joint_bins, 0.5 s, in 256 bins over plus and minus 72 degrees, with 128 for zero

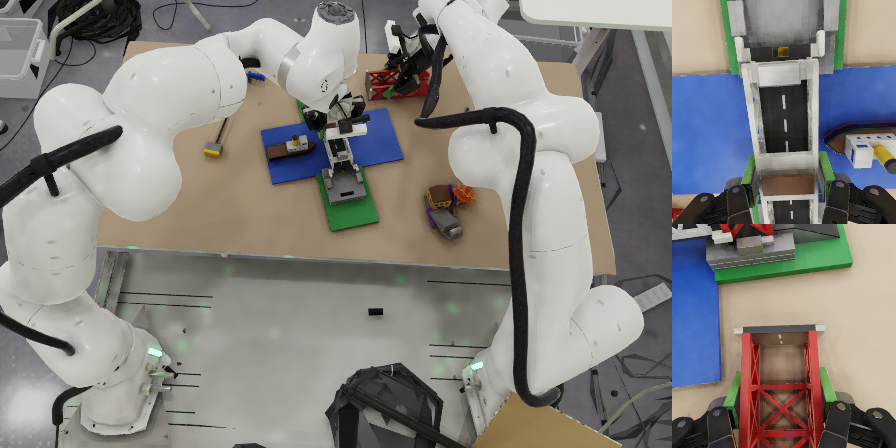R joints 27 46 -25 -79 62 106 -115, 685 -139 23, -11 64 -76, 98 18 0, 57. L joints -41 25 1 -97 -1 122 123, 508 -15 59, 0 0 -100, -29 96 0, 49. Camera -224 -27 1051, 44 0 -90, 4 -100 2

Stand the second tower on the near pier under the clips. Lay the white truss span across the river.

128 128 128 128 128 128 128 51 129 129 128 127 128 130 129 29
